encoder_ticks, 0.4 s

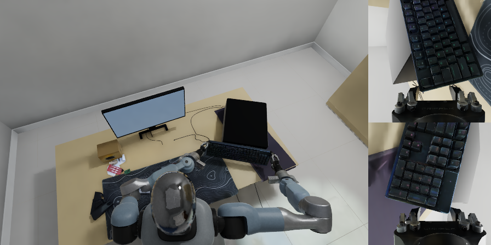R joints -44 3 -39 79 -7 2 30, 465 -627 143, 89 -4 -46, 46 15 88, 59. L joints 22 -79 40 -82 54 24 24, 565 -200 141, 69 -54 -47, -35 32 -88, 60. Camera -114 -42 1486, 55 1 -84, -3 -100 -2
1547,2081,1603,2942,1963,2075,2394,59,2295,1150,2503,1120,2657,2317,2323,60

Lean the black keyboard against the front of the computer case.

1547,2191,1603,2778,1921,2128,2474,58,2314,1074,2523,1246,2682,2297,2207,59
